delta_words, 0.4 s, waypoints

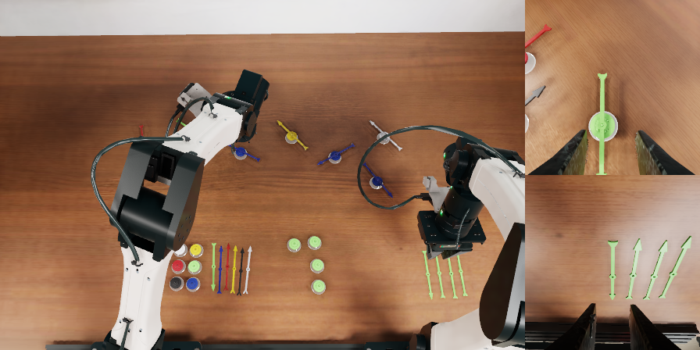R 323 830 185, 1 95 -32, 100 0 1, 23. L -146 853 469, -54 74 41, 61 1 79, 35. Camera 897, -1 92 38, 100 1 0

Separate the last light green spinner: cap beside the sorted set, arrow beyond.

R up 1 away 1 tipnear 1 open 1 L left 12 near 1 tipaway 1 ccw 2 tipleft 2 close 1
